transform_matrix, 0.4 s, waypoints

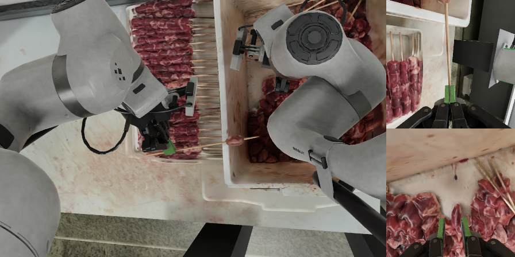R 549 21 67, 2 13 -99, 98 -20 -1, 28. L 373 254 211, -70 -13 -70, -69 -12 71, 3. Camera 462 9 859, -7 28 -96, -3 -96 -28
right matrix: 0.198 0.980 0.015 0.549 0.972 -0.199 0.128 0.021 0.129 -0.011 -0.992 0.067; gripper: 0.028
left matrix: 0.179 -0.693 -0.698 0.373 -0.984 -0.121 -0.132 0.254 0.007 0.711 -0.704 0.211; gripper: 0.003

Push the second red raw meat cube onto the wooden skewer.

right matrix: 0.184 0.983 0.020 0.557 0.974 -0.185 0.129 0.023 0.130 -0.004 -0.991 0.034
left matrix: 0.176 -0.692 -0.700 0.373 -0.984 -0.119 -0.130 0.254 0.007 0.712 -0.702 0.211; gripper: 0.000
